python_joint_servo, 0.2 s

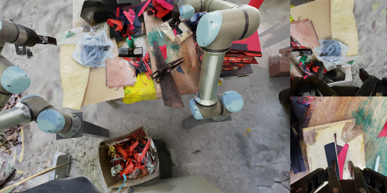R joints 94 -57 91 -123 -91 -17, 641 -302 41, -2 -1 -100, -36 93 0, 34. L joints 49 -130 119 -102 -76 -27, 358 425 375, 43 -5 -90, 17 98 2, 87. Camera -164 -9 1043, 28 -2 -96, -11 -99 -1
right.servo_j([1.633, -0.991, 1.583, -2.152, -1.580, -0.296])
right.gripper.move(0.034)
left.servo_j([0.856, -2.268, 2.072, -1.773, -1.335, -0.475])
left.gripper.move(0.087)

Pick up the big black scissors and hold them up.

right.servo_j([1.634, -1.026, 1.557, -2.093, -1.579, -0.291])
left.servo_j([0.656, -2.242, 2.114, -1.806, -1.312, -0.549])
left.gripper.move(0.083)
